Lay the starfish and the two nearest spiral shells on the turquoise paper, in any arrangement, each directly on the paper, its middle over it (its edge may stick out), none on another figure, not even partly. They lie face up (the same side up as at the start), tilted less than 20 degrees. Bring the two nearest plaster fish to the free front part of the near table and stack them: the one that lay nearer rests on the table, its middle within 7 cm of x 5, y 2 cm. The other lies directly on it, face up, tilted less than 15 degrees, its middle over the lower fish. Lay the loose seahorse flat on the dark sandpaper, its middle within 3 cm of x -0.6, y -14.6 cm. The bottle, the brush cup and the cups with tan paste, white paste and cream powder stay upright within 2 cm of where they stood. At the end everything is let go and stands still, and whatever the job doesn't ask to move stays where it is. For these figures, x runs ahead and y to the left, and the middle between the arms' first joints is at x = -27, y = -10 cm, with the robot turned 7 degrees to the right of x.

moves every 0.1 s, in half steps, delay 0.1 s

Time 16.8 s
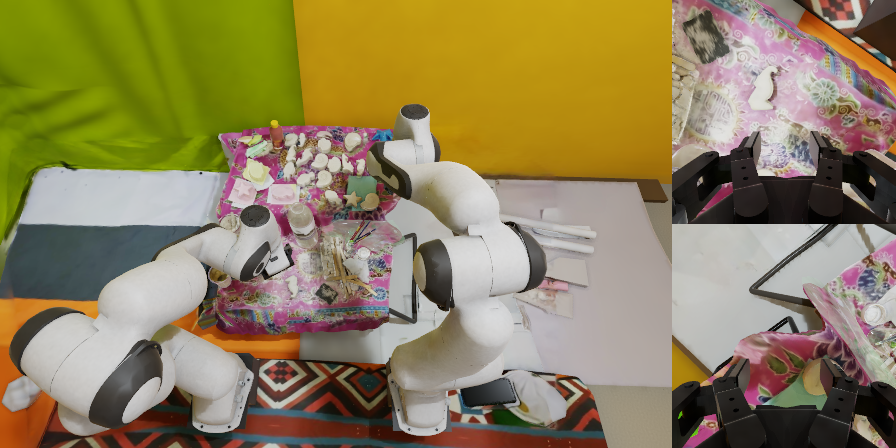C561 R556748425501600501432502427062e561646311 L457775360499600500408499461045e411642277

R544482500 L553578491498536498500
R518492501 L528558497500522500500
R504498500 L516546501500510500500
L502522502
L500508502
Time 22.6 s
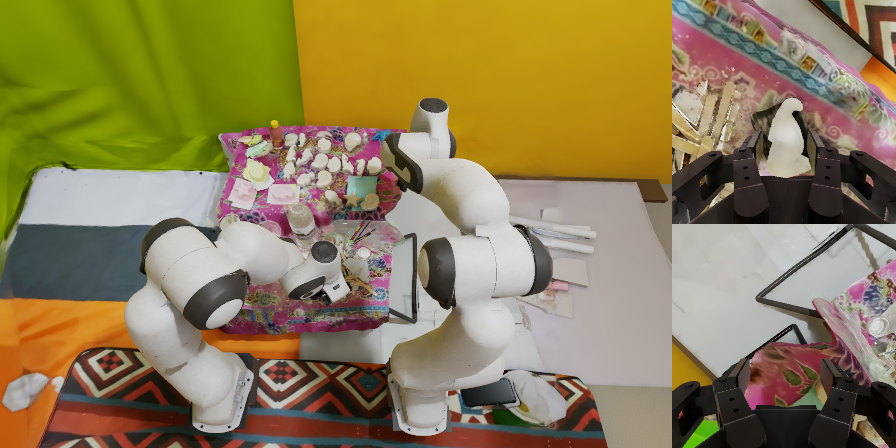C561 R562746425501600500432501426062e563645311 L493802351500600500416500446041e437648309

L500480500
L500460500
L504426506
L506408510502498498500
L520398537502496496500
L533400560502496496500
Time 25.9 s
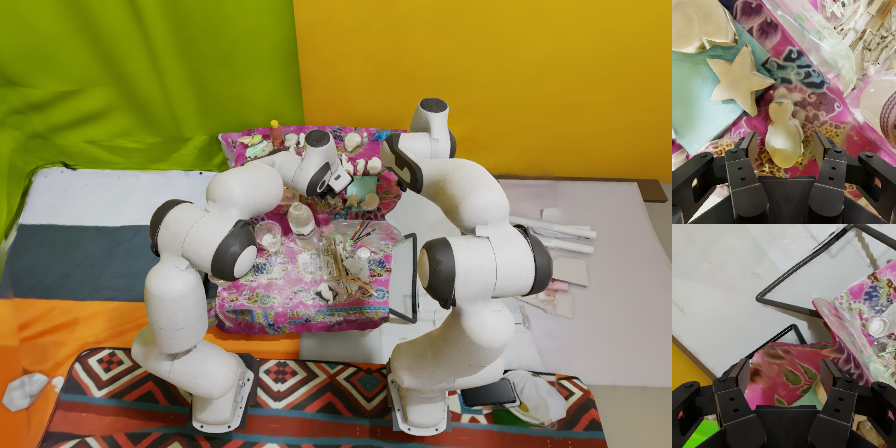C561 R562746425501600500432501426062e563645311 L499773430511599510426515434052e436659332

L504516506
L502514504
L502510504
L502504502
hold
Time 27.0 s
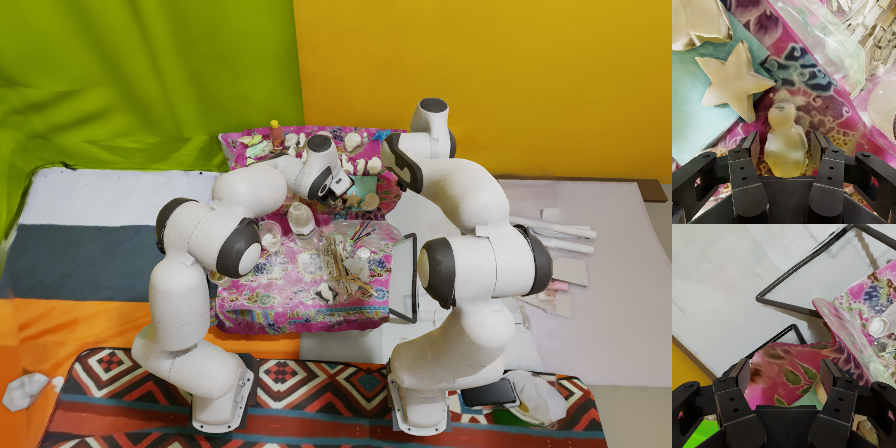C561 R562746425501600500432501426062e563645311 L499777430511599510426515434039e438661334

L500500500500500500461
L500500500500500500463
L500500500500500500463
L500500500500500500463
hold
L498480498
L494458496
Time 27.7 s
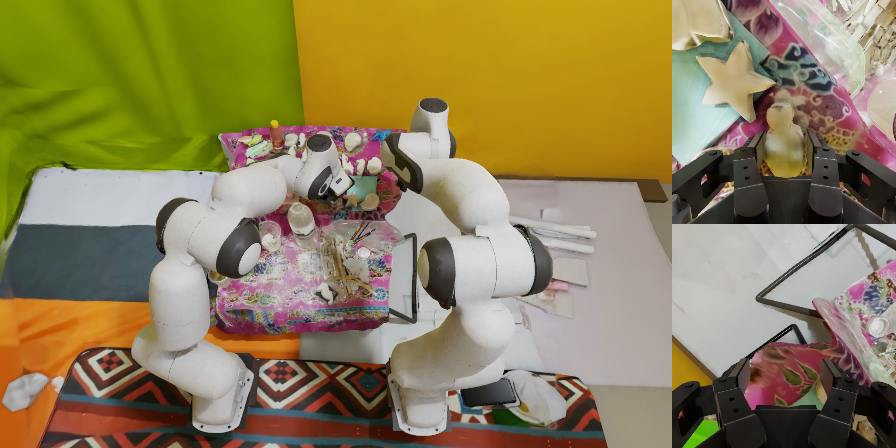C561 R562746425501600500432501426062e563645311 L499776430511599510426515434037e437660333

L501434480
L508428466
L525432429498500502490
L535436406496500502490
L524448379496500504490
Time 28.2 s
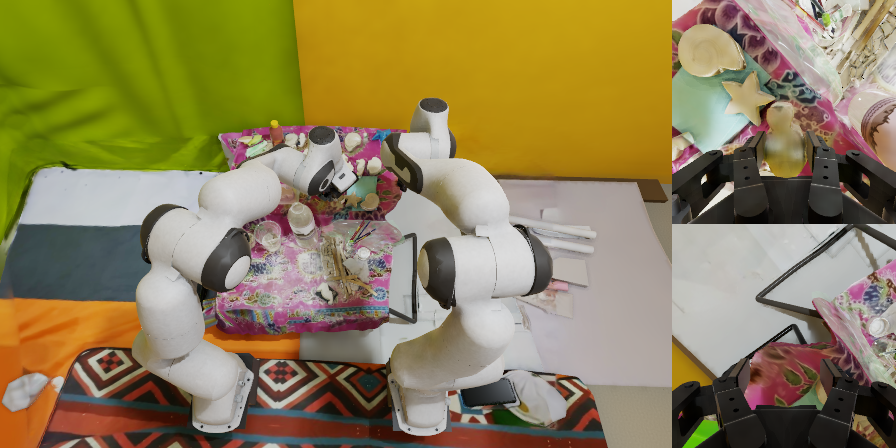C561 R562746425501600500432501426062e563645311 L504759418510599509426513434037e434652321

L506460372
L474492371498500504490
L460510372496500504490
L435534389
L423544402498500502490
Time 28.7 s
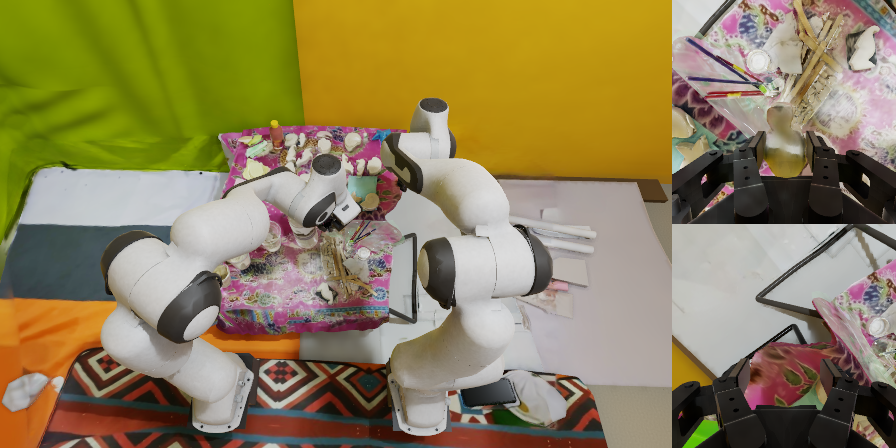C561 R562746425501600500432501426062e563645311 L498757386506600505426508434037e426643301

L408558417498500502490
L405564427496500504490
L405568445
L402572449496500502490
L400576457
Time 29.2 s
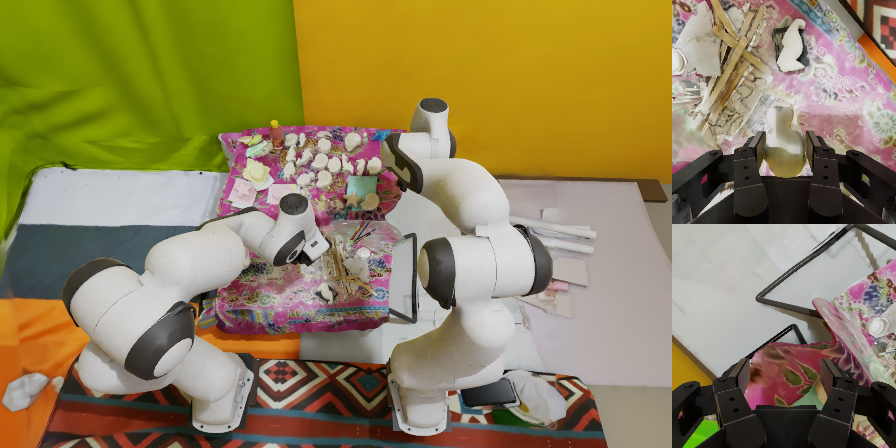C561 R562746425501600500432501426062e563645311 L473774368502600502426503433037e420641291

L400580463498500502490
L411582476
L419584480498502504490
L450574494
L474562501
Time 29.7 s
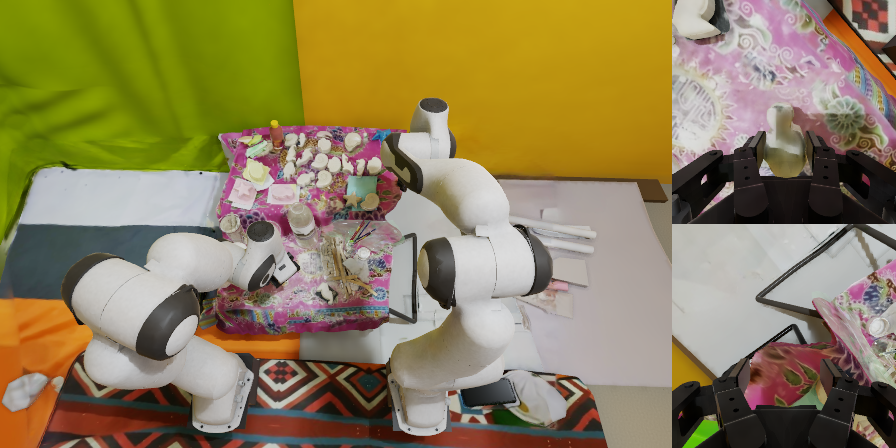C561 R562746425501600500432501426062e563645311 L452793360500600500426500433037e420642296

L498542504
L498532502
L500520504
L500514504
L500508502
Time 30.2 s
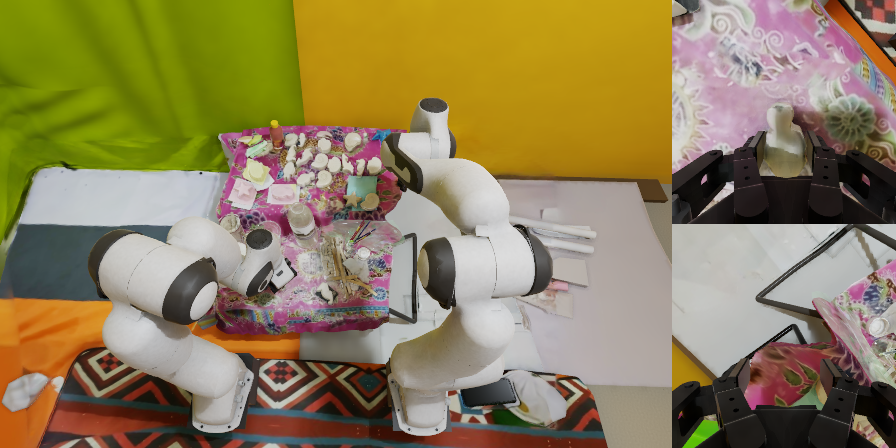C561 R562746425501600500432501426062e563645311 L450803360500600500425500434037e424644308

hold
hold
hold
L500500502500500500514
L500500502500500500511
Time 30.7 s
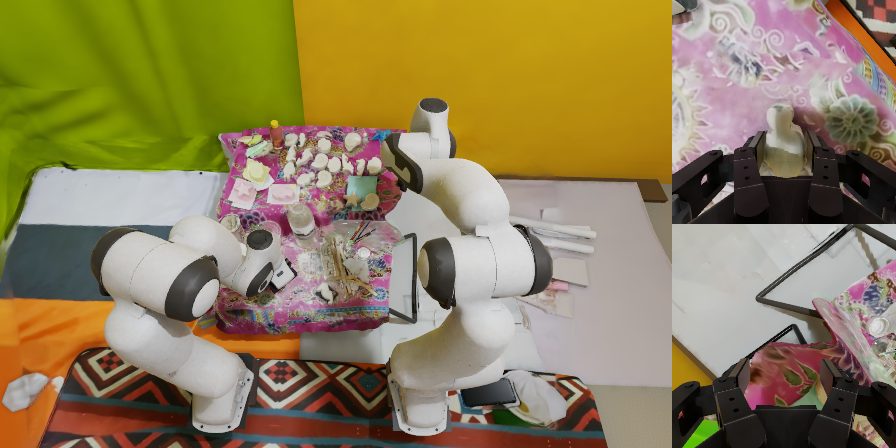C561 R562746425501600500432501426062e563645311 L450803360500600500425500433037e424645309

L500500502500500500511
L500500500500500500505
hold
hold
L500478500
L500458500
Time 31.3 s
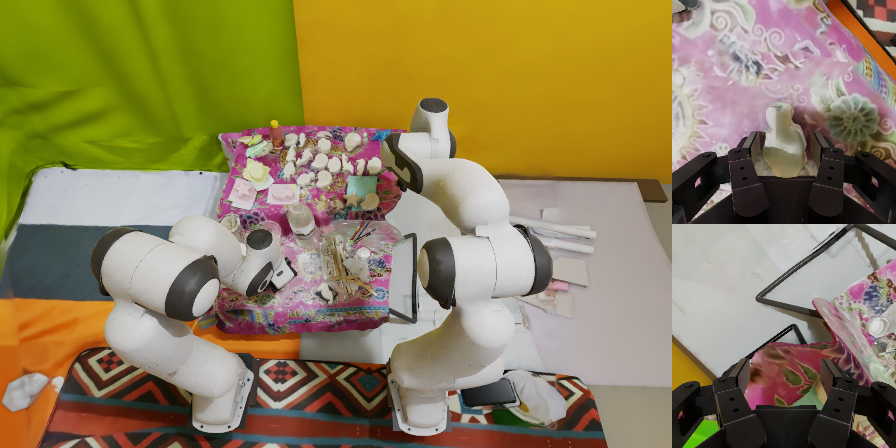C561 R562746425501600500432501426062e563645311 L450802361500600500425500433048e423644304

L496416506500486500500
L492394508500474500500
L482382531502464500500
L477384553502456500500
L472402585502450500500
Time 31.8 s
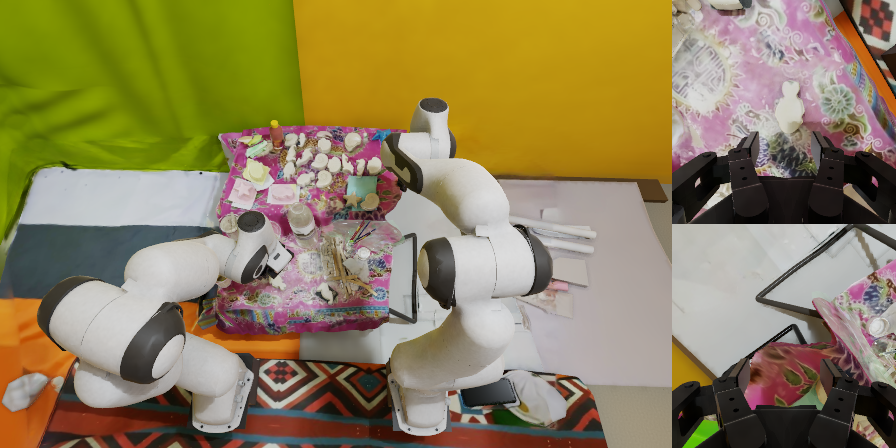C561 R562746425501600500432501426062e563645311 L448779366500600502442502419048e415641286

L475414597500446500500
L483434611502442500500
L492442618502440498500
L506454624502436498500
L516458625500436498500
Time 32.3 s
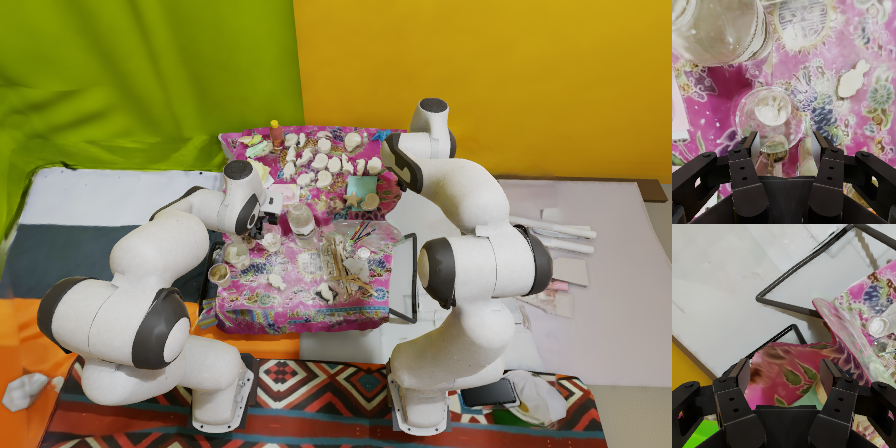C561 R562746425501600500432501426062e563645311 L443758397500600505499505400048e417642293

L532466628502438498500
L542470626502438498500
L556478621502440498500
L566482617502442496500
L583494612502446496500
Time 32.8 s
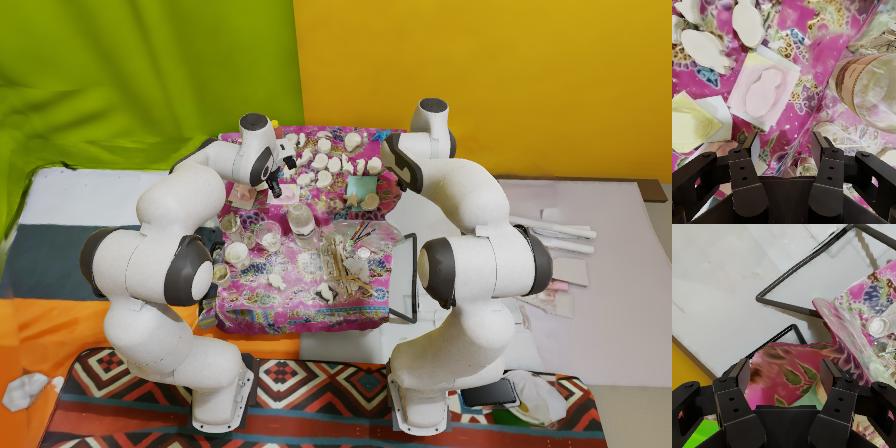C561 R562746425501600500432501426062e563645311 L452752427500600507549507413048e421647315

L589504604502450498500
L582524584500462498500
L573536568500470498500
L538544536500482498500
L517544519502490500500
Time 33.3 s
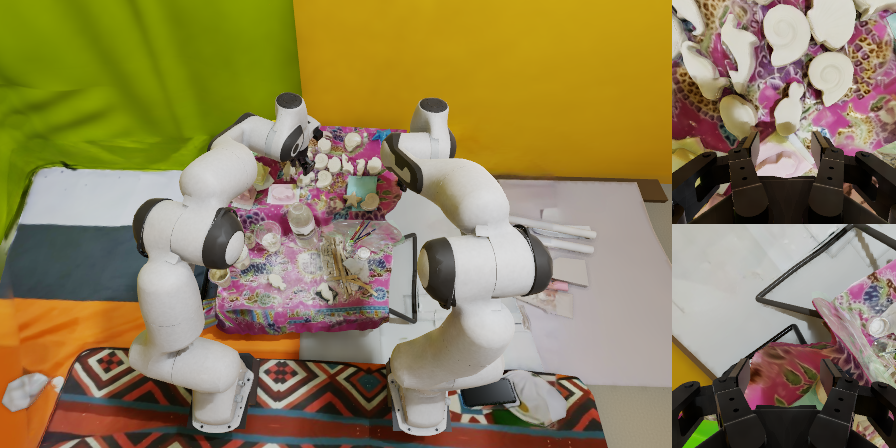C561 R562746425501600500432501426062e563645311 L472760450499600508578506438048e429660336

L502522502
hold
L504492498
L504494496
hold
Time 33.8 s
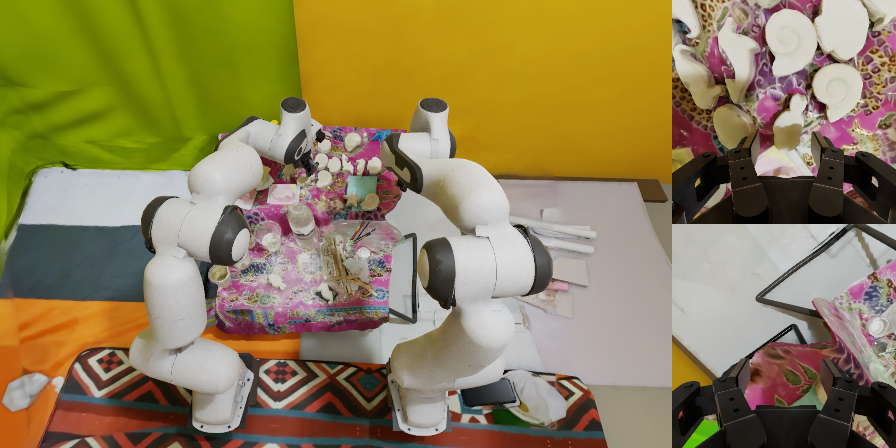C561 R562746425501600500432501426062e563645311 L473762450499600509580506440048e431662339

hold
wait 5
L502516502
L502532504
L502550506
L502556508500502500500
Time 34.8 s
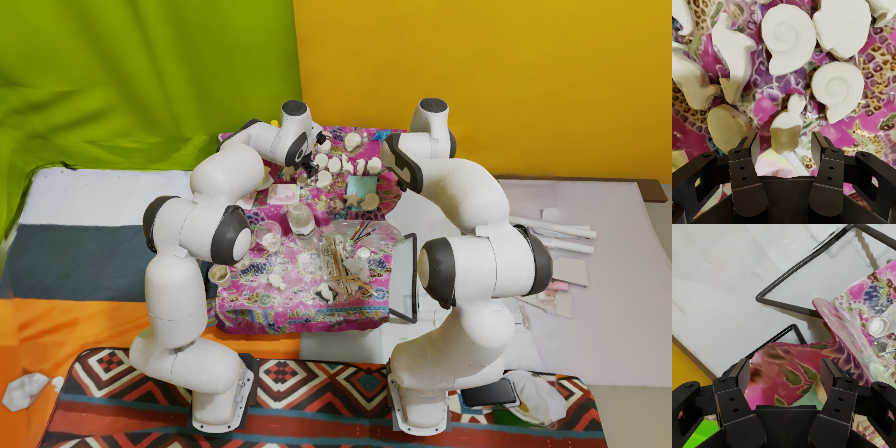C561 R562746425501600500432501426062e563645311 L473768450499600509580506440048e431664340

L502544508
L500532506
L500518506
L500514504
L500510504
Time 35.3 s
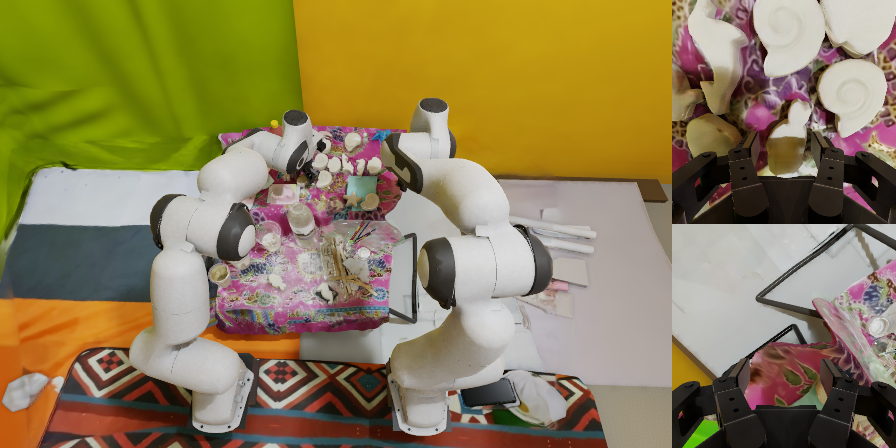C561 R562746425501600500432501426062e563645311 L473775451500600509579506439048e432667343

L500506504
hold
hold
hold
hold
hold
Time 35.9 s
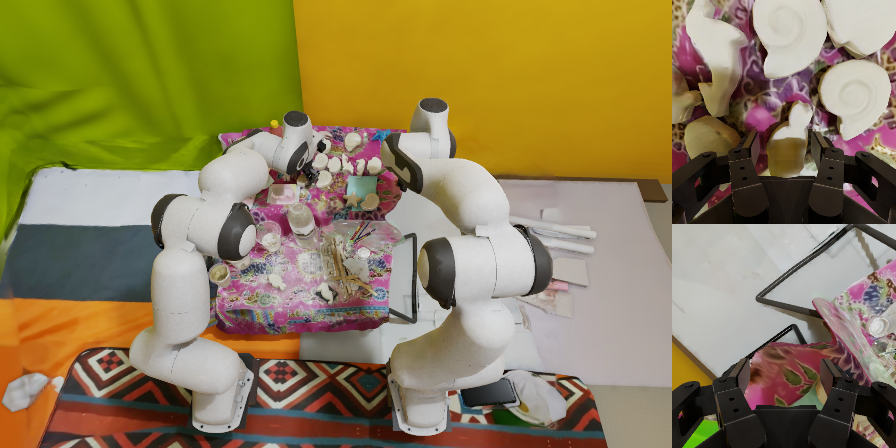C561 R562746425501600500432501426062e563645311 L473776451499600509579506439048e432667343

hold
L500498500500500500460
L500498500500500500460
L500498498500500500460
L500498498500500500465
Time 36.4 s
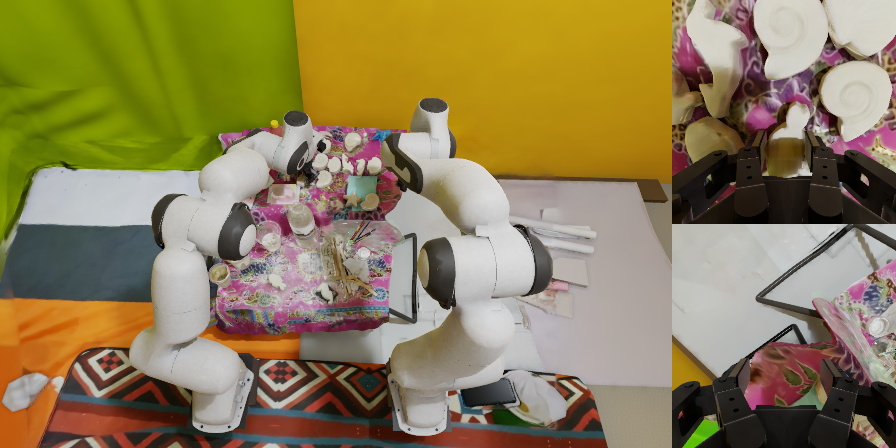C561 R562746425501600500432501426062e563645311 L473776451499600509579506439033e432668344

L500500498500500500467
L500500498500500500467
L500480498500500500467
L500460498
L493438488500506500490
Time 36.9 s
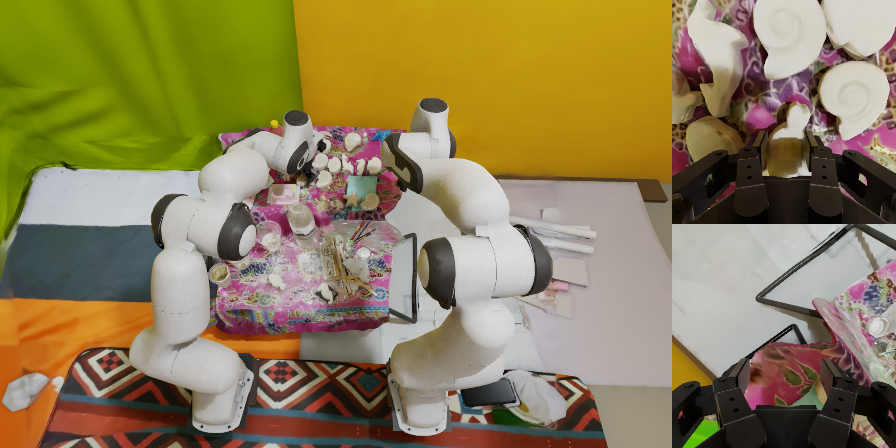C561 R562746425501600500432501426062e563645311 L473773451499600509579506439033e431665341

L483434477498512500490
L460436450498520500490
L441438431498526502490
L430442409498532502490
L431448403496538500490
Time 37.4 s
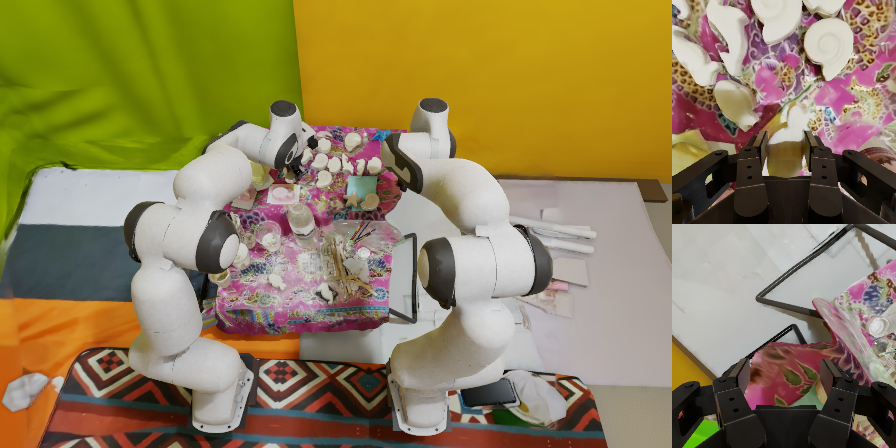C561 R562746425501600500432501426062e563645311 L462756438498600508565507424033e425654327

L435464397496542500490
L437472395496544502490
L445486387498546502490
L452496384498546500490
L460514380498546498490
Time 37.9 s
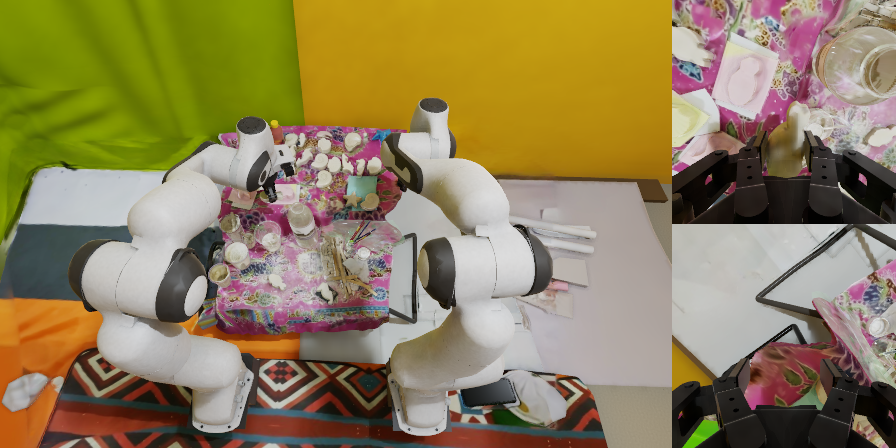C561 R562746425501600500432501426062e563645311 L448750413498600505532505406033e419643303

L468526380498548498490
L486544385498548500490
L495556388498546500490
L511572398498544498490
L517580407498542498490
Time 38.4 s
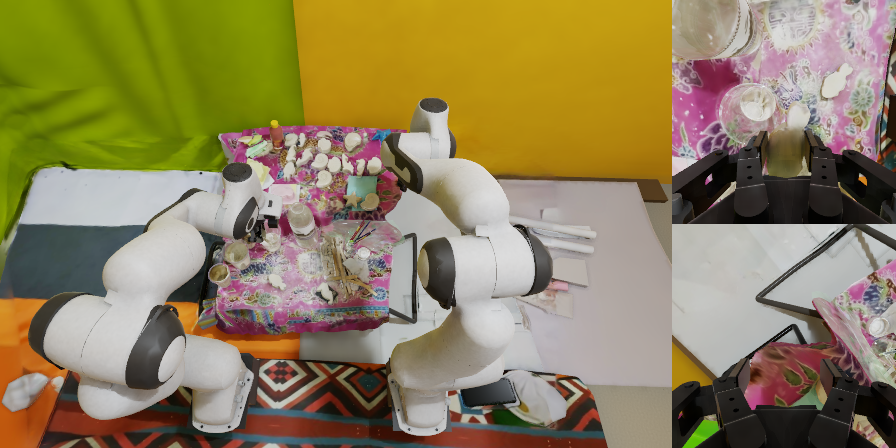C561 R562746425501600500432501426062e563645311 L442760382499600502489502401033e415641282

L526590419498538498490
L534594428498536498490
L537594448498530498490
L536594462500522498490
L523576485500514498490
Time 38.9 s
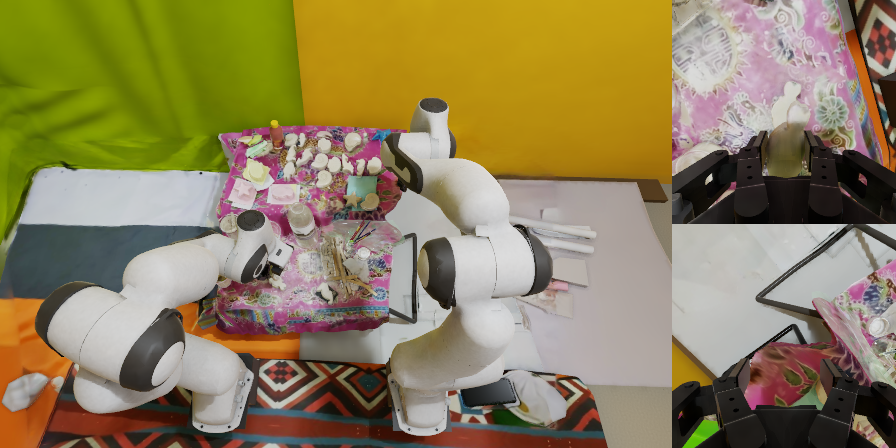C561 R562746425501600500432501426062e563645311 L450786362499600500456499410033e417641286

L510560494500508498490
L502536506
L502526508
L502518506
L500514504
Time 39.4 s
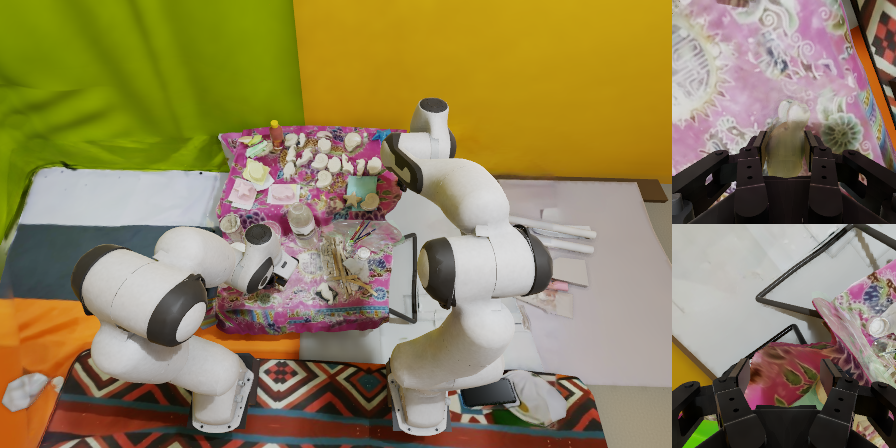C561 R562746425501600500432501426062e563645311 L451796360500600499452499412033e421642300

L500506504
L500502504
L500500504
hold
hold
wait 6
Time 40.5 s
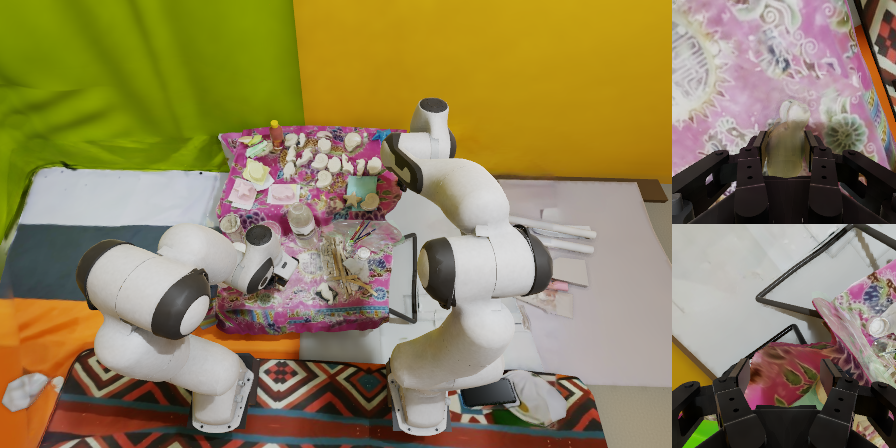C561 R562746425501600500432501426062e563645311 L451797361500600500452500412033e422643302

L500498500500500500514
L500498500500500500511
L500498500500500500511
L500498500500500500505
hold
